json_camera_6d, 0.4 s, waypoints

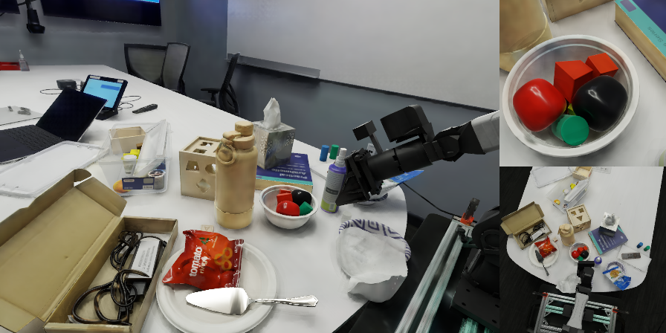R 220 78 626, -73 35 58, 54 -23 81, 38. Camera 429, 7 -90 -44
{"arm": {"position": [0.220, 0.078, 0.626], "rotation": [-0.421, -0.907, 0.018, 0.536, -0.233, 0.812], "gripper": 0.038}}

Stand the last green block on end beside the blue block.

{"arm": {"position": [0.190, 0.067, 0.645], "rotation": [-0.425, -0.905, -0.010, 0.525, -0.255, 0.812], "gripper": 0.038}}
